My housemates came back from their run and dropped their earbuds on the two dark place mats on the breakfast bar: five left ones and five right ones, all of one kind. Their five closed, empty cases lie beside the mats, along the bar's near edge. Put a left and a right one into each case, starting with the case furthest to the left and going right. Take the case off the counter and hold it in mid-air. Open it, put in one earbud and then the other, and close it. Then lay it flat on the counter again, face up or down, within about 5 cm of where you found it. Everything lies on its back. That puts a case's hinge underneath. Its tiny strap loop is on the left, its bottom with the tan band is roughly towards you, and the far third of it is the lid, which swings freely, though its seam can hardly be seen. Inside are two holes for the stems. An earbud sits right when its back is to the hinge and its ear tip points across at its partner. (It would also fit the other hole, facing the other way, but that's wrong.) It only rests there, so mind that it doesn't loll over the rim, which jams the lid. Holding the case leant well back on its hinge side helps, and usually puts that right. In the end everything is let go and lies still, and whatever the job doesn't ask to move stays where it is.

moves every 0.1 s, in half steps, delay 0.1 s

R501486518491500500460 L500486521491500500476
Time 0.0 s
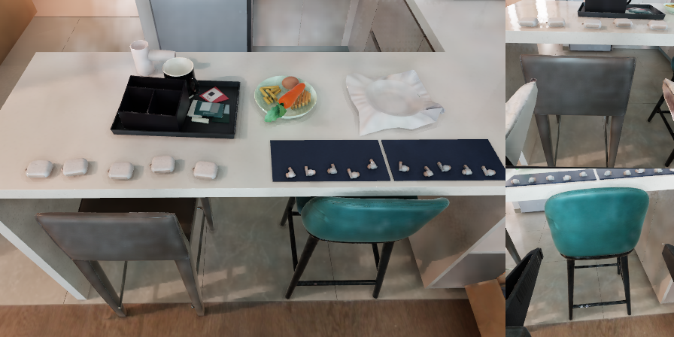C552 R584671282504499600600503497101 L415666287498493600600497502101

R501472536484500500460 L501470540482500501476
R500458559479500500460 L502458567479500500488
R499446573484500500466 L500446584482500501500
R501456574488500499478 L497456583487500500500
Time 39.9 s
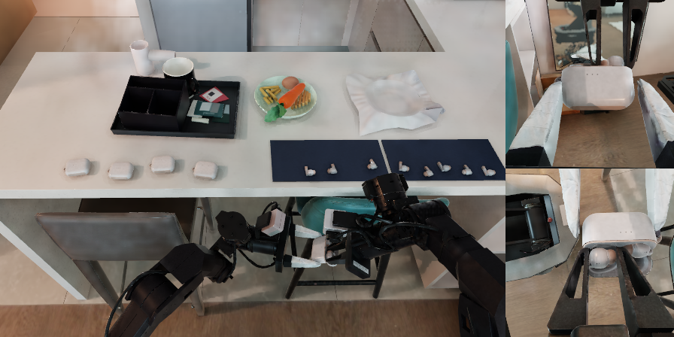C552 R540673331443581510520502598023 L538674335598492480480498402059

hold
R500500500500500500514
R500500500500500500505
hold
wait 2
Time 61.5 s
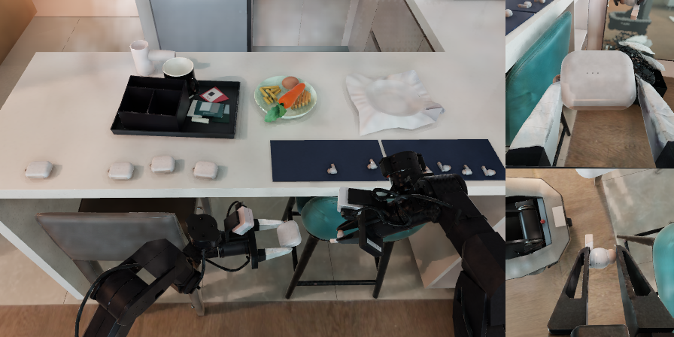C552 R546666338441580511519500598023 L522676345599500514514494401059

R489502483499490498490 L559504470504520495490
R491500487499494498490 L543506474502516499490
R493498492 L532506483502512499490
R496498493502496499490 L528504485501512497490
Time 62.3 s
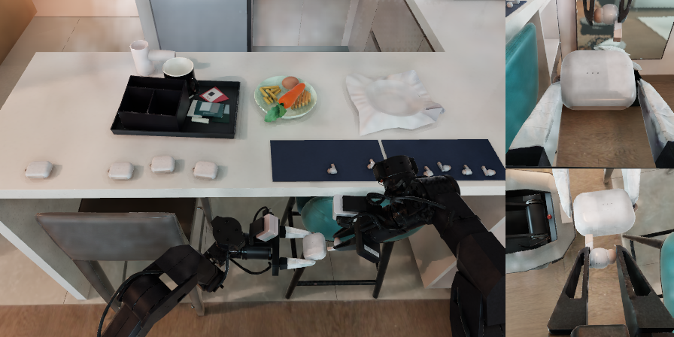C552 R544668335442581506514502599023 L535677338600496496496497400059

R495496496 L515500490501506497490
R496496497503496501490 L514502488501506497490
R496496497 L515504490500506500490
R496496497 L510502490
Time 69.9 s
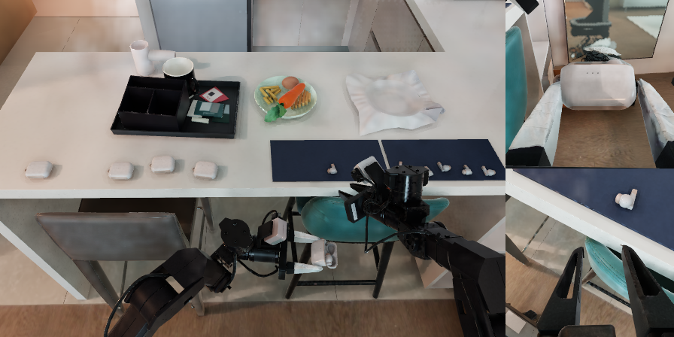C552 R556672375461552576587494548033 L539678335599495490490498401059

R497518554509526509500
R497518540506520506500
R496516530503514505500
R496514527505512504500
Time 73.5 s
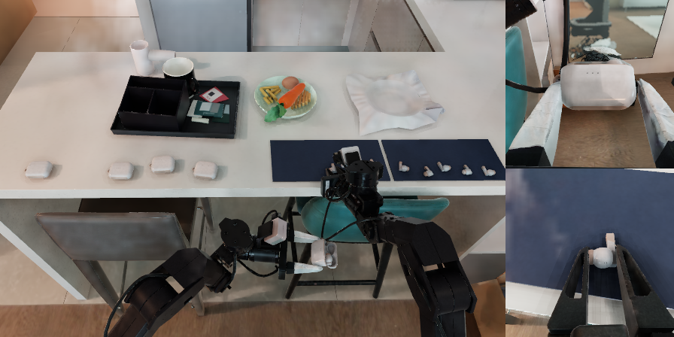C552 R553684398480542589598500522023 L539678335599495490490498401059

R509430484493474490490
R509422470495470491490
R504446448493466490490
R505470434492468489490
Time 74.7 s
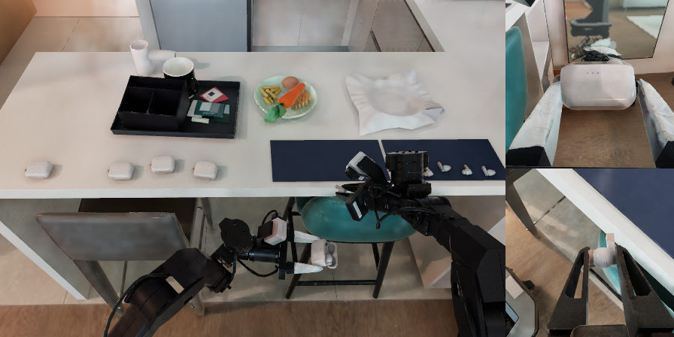C552 R553672371447563557569492572023 L539678335599495490490498401059

R501486438493472492490
R503488455494482494490
R503484455494482494490
R502486437493472490490
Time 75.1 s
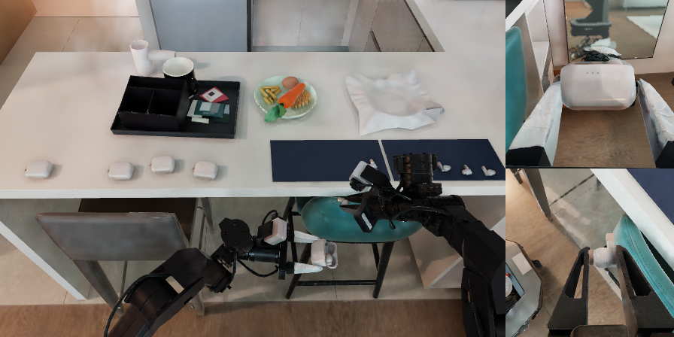C552 R553671361442568546556493582023 L539678335599495490490498401059

R503488455493482495490
R501486456495482496490
R503488442493472492490
R502490453493480495490
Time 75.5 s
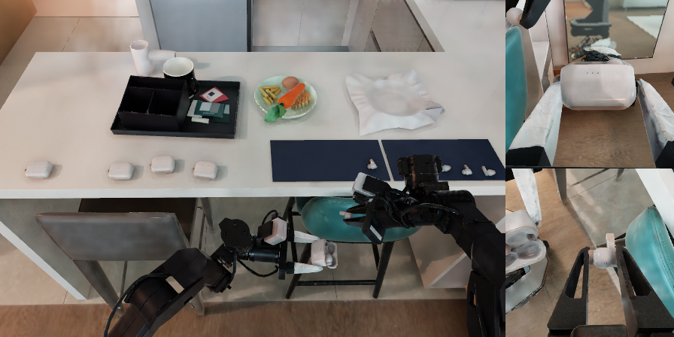C552 R553670350439573531540494591023 L539678335599495490490498401059

R496492463494482494490
R492500459493478492490
R490502460492480493490
R492502477495488496490
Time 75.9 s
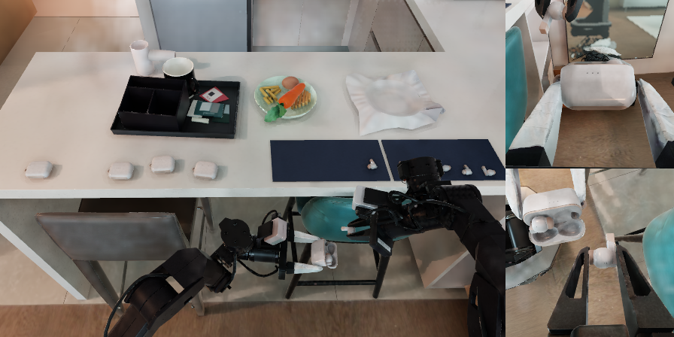C552 R552668341439577519526497597023 L539678335599495490490498401059

R489508488498490496490
R486512491498490496490
R484512491496490497490
R487512493496490497490
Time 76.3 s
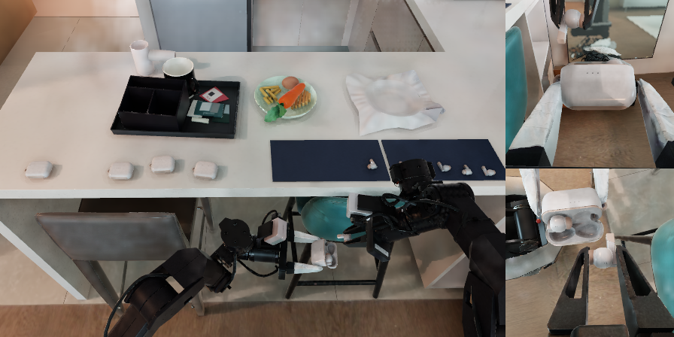C552 R550670339439578513519499598023 L539678335599495490490498401059

R490510494498492496490
R490510494498494496490
R487508493498492496490
R490508494499492498490
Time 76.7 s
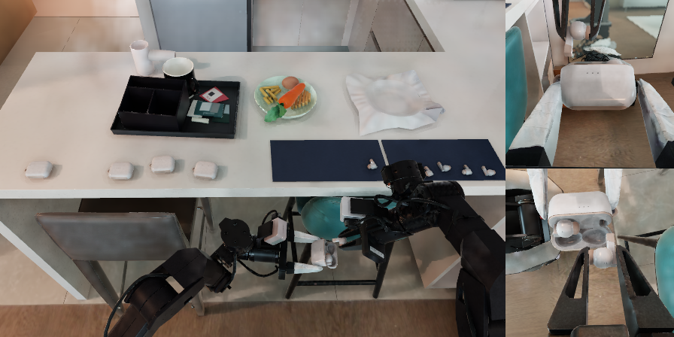C552 R547672337440580508514500599023 L539678335599495490490498401059

R495506498
hold
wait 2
R493506499498500501490
R486512499
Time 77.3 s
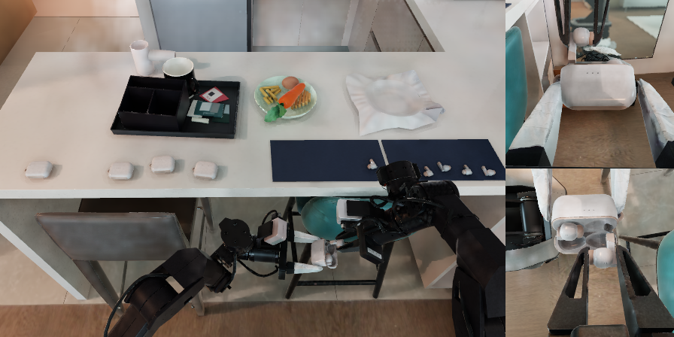C552 R547673337440580507511500599023 L539678335599495490490498401059

R486514499
R489510501
R494510506
R495512507
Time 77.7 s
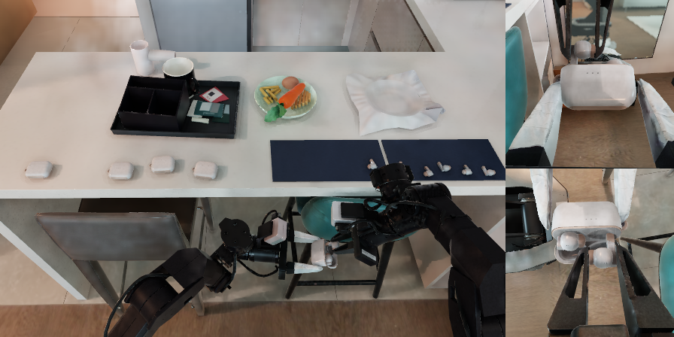C552 R544675337440580506511501599023 L539678335599495490490498401059

R497508504
R494506501
R488506499
R484506500
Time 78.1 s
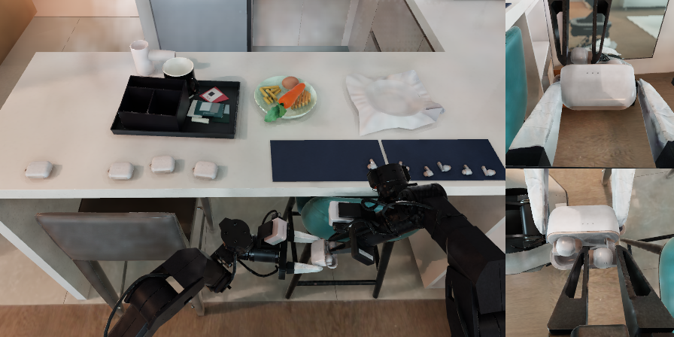C552 R543676338440580506511501599023 L539678335599495490490498401059

R491504500
R496500500
hold
hold
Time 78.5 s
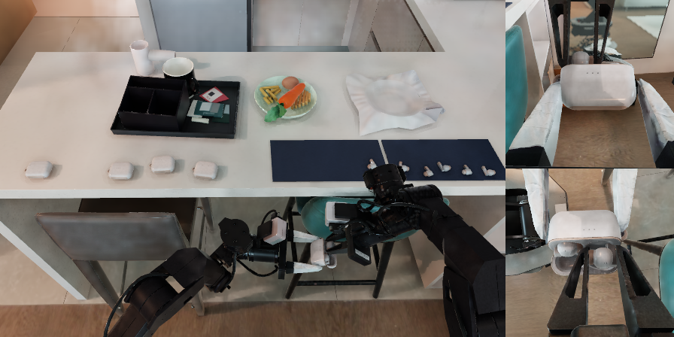C552 R542677338440580506511501599023 L539678335599495490490498400059

hold
hold
R497500499500500500514
R497500499500500500506
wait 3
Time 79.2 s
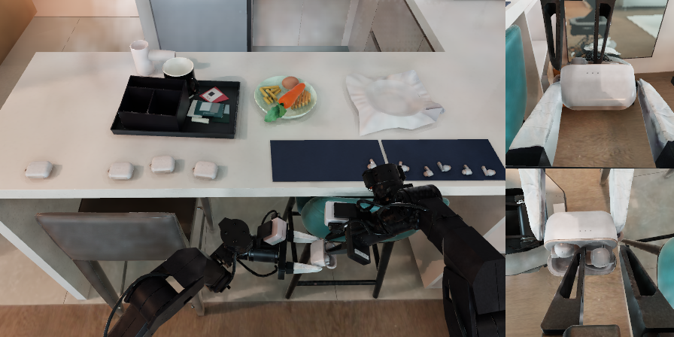C552 R542677338441580507511500599029 L539679335599496490490498401059

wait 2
R507496501
R516492500
R530486500
R538484502
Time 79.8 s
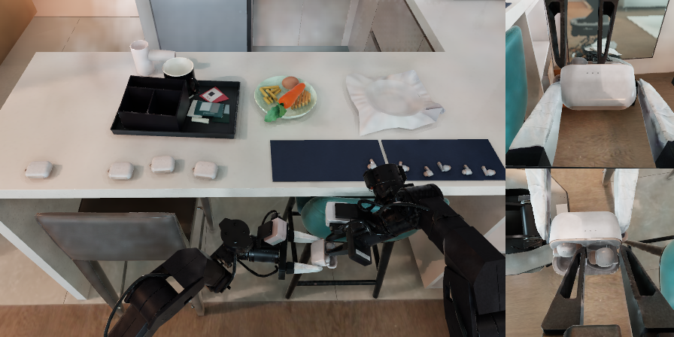C552 R542676337440580505510501599029 L539678335599495490490498401059

R538498502503502510500
R530516497504502520500 L499504503
R532536492503504526471 L500504500
R530546488502504529471 L500504500
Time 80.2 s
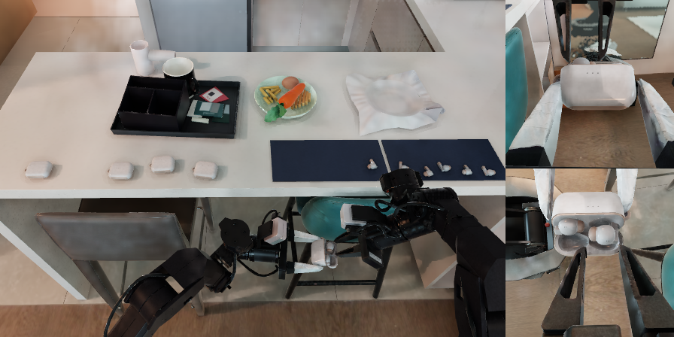C552 R547677336431572505509501600022 L539678335599495490490498401059

R515548490502504520485
R493546488499502514500 L500496500
R481522494502500508500
R485506501
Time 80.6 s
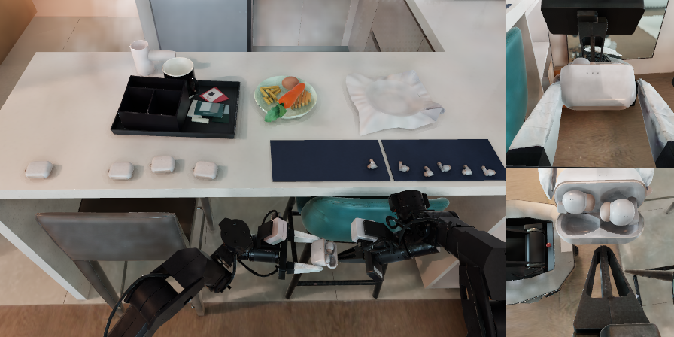C552 R547685334422562506509502600000 L539678335599495490490498401059

R498486508
R511476508
R512468509
R510464510
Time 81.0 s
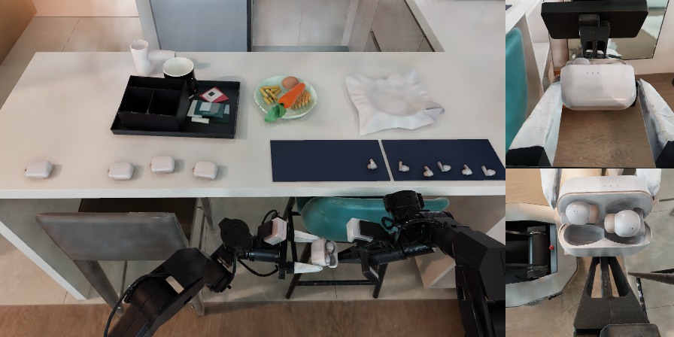C552 R545684334421562505509503600000 L539678335599495490490499401059

R502464508
R497468506
R489470506
R485472506
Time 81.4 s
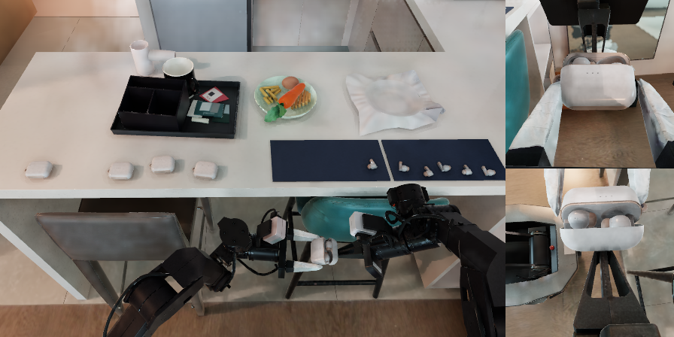C552 R546679334422562506510503599000 L539677336599494490490499400059

R481476503 L503504496
R480480502504496503500 L503504494
R491478500 L507504492
R503474501504498503500 L506500490
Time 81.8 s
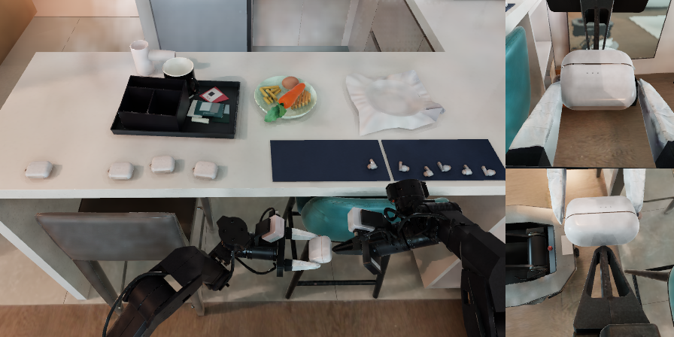C552 R544676335422562507511502599000 L538678336599496491491498400059

R518470504 L505492493
R525464505 L501492497
R520474507 L498492501
R514488509 L499496503
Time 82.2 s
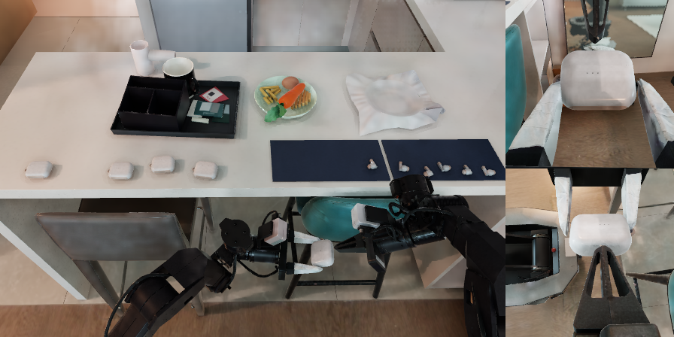C552 R545671334421562506509502600000 L539679335599496490490498401059

R510496506
R507496505
R507496505
R507498505
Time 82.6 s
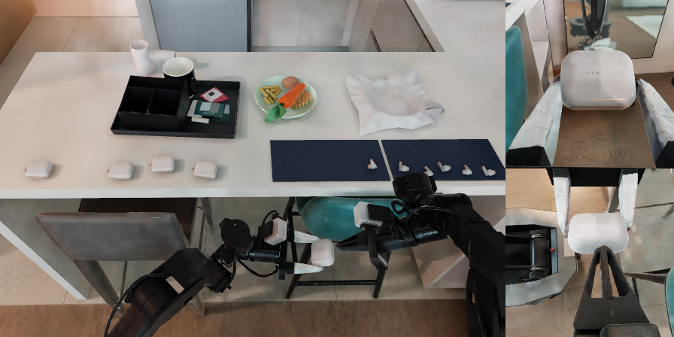C552 R546670334421562506510502600000 L539678335599495490490498401059

R507498505
R504498503
hold
hold
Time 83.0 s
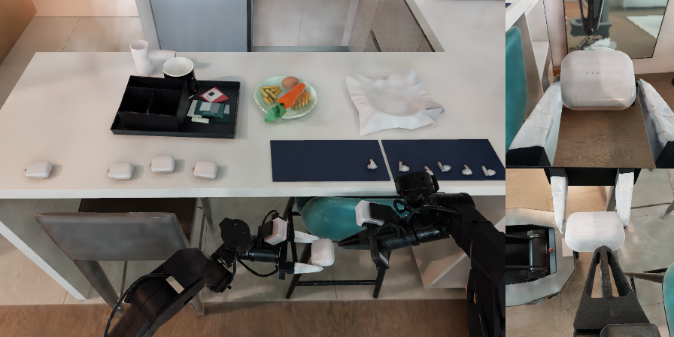C552 R546670335421561507510501599000 L539678335599495490490498401059

hold
R511498512499506503534 L475498516500490500490
R522496524499512503534 L449496532500478500490
R519496522501512502523 L453496530498482501490
R517500518501510502506 L449494528499482503490
R521500518501510502500 L440494528499476503490
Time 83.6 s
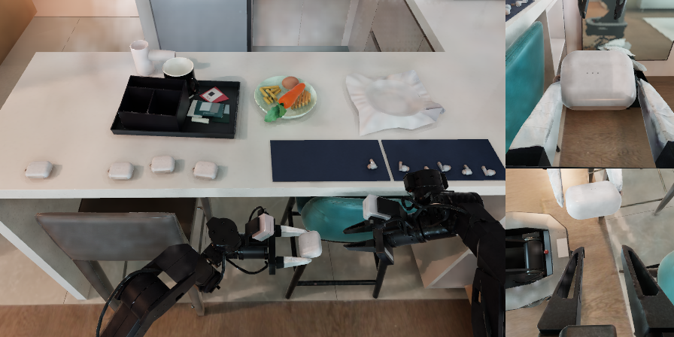C552 R550668338422561513516501599032 L532678340600496501501497400059

R525500521501512502500 L432494525498476501490
R530502522501514502500 L427492528497476504490
R533504523501514502500 L427496528497476506490
R536504524501516502500 L426494527497476506490
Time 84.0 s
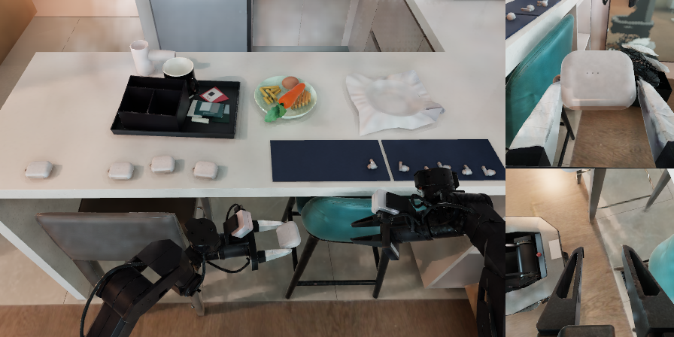C552 R555668342422560520524499597033 L520677346598498518517496402059

R524504514501510502500 L450494516499486503490
R523504513501510502500 L450496516499486503490
R528502519501512502500 L439498522498482505490
R536502521501514502500 L427496526497478506490
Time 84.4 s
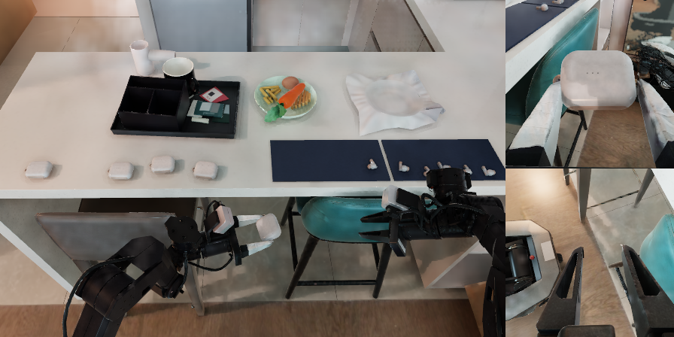C552 R560669346424559527532499595033 L509677350596501529529496404059

R524502514501510502500 L449494519497484504490
R524504514501510502500 L451496515496484502490
R530504518501512502500 L440500519497482504490
R536504521501514502500 L425498525497478504490
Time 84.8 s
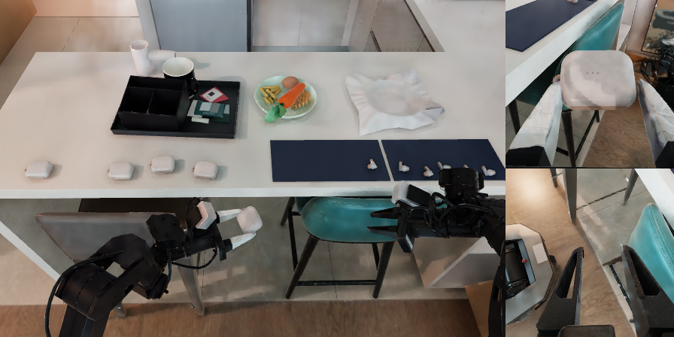C552 R566669349426558534540498592033 L498676354591504541541495409059

R524506514499510503500 L446496518498484501490
R523506513499510503500 L451496515498486501490
R529506516501512502500 L440498519499482503490
R536506521501514502500 L426496527499476503490
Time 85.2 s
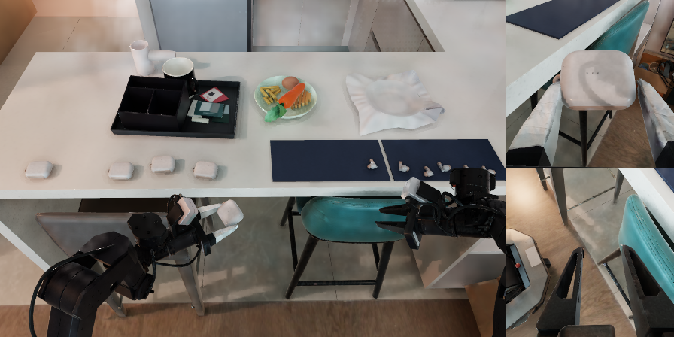C552 R571669353428557540547497588033 L487676359586505551552494414059

R524506514500510500500 L448496517498484501490
R523506513500510500500 L452498512498486501490
R529504516501512502500 L440498519498482501490
R536504519501514502500 L425498525498476501490
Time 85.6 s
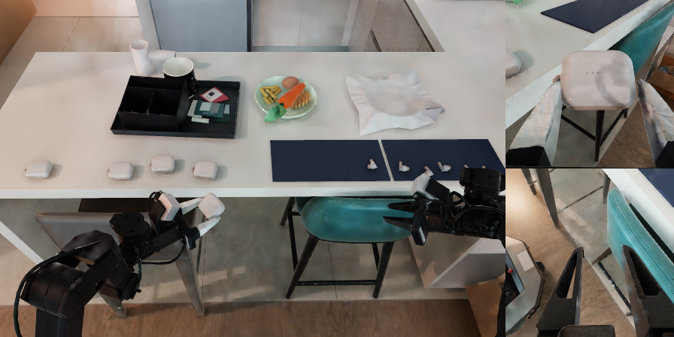C552 R577669356431555546553497584033 L476675363579506562562494422059

R523506513500508500500 L448498517500484500490
R523506513500508500500 L453498514500486500490
R527506517501512502500 L440498519500482500490
R536506521501514502500 L425498525500476500490
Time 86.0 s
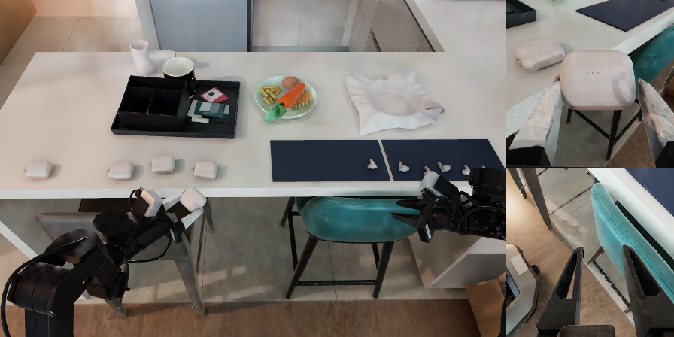C552 R582670359434554551559497580033 L465675367570506571571494430059

R523506513501508502500 L448498517500484500490
R523506513499508503500 L453496514501486502490
R527504517501512502500 L440496519501482502490
R534504520501514502500 L425494525500478500490
